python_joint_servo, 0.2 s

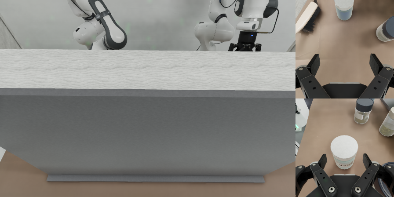R joints 58 -15 -23 -152 86 147 -123, 355 -41 124, 7 81 -58, 100 -9 0, 87. L joints -16 -61 16 -158 18 127 -8, 372 448 273, 47 0 -88, 0 -100 0, 88. Camera 1055 -30 879, -60 0 -80, -1 100 1
right.servo_j([1.007, -0.268, -0.405, -2.645, 1.493, 2.574, -2.147])
right.gripper.move(0.087)
left.servo_j([-0.282, -1.060, 0.287, -2.759, 0.313, 2.214, -0.132])
left.gripper.move(0.088)

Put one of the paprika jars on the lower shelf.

right.servo_j([1.043, -0.148, -0.387, -2.574, 1.583, 2.578, -2.197])
right.gripper.move(0.088)
